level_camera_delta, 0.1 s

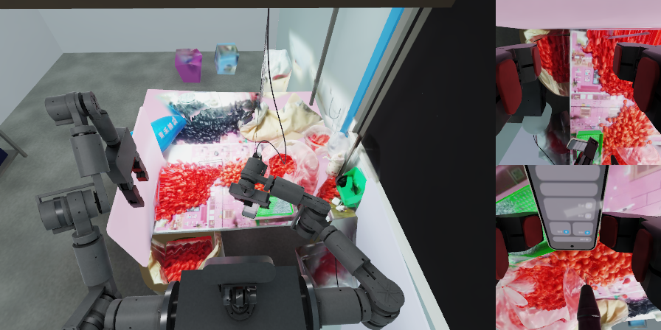R 38 1133 655, 7 92 38, -95 -5 30, 57. L -439 867 550, -3 100 0, -6 0 100, 106. Camera 1230, 1 78 62, 100 -1 0

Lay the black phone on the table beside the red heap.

R500497500500500499489 L500500500500500500500
